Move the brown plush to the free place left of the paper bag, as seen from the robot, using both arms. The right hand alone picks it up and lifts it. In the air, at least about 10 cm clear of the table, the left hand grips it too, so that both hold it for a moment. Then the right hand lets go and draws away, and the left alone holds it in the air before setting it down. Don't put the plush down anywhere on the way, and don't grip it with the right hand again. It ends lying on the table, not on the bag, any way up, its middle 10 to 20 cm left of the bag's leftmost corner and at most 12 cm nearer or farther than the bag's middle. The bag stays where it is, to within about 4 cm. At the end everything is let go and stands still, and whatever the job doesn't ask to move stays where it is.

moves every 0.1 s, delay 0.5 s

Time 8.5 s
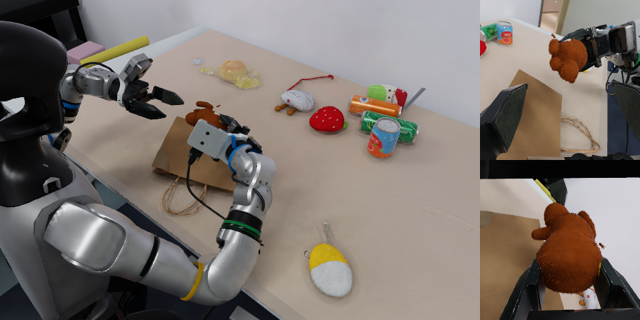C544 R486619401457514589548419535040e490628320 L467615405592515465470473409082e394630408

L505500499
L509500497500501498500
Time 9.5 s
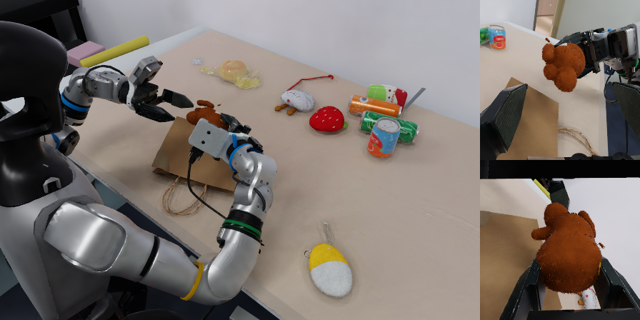C544 R487619401458513590548419534040e490628321 L473615402592512462466472410082e400631408

L508501497500500500460
L505499498500500499460
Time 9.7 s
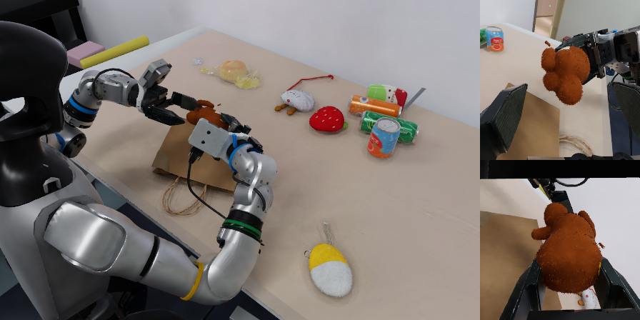C544 R487619401458513590548419534040e490628321 L479615400591511461465473410082e404631407

L503499499500500499460
L502498499501500499460
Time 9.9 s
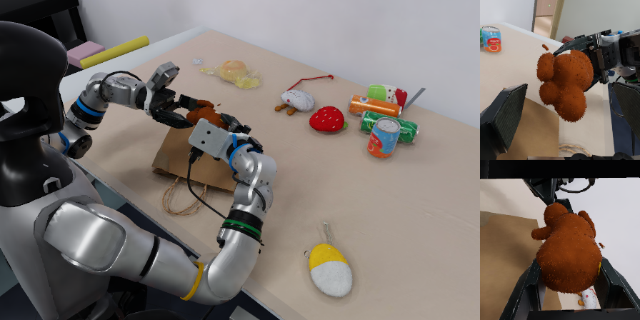C544 R487619401458513590548419534040e490628321 L483616398591512461465472410082e407632407

L502499500501499499460
L502499500501499499460
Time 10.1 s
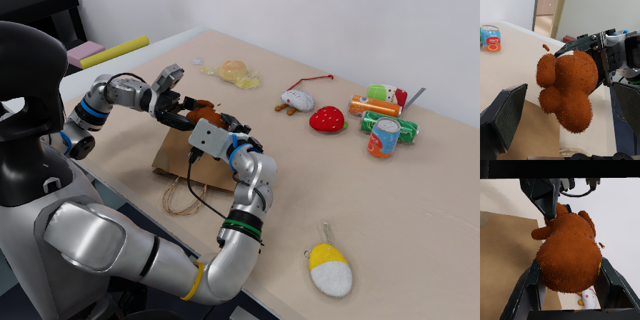C544 R487619401458513590548419534040e490628321 L484617398591512461466472410069e408632406

L502498500501499499460
L501499500
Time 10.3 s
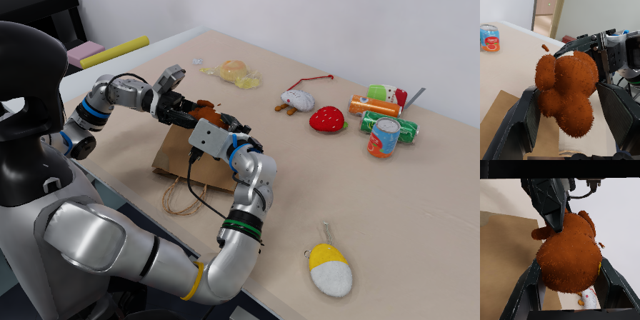C544 R487619401458513590548419534040e490628321 L484617398591512461465472411048e408632406

hold
L501498500
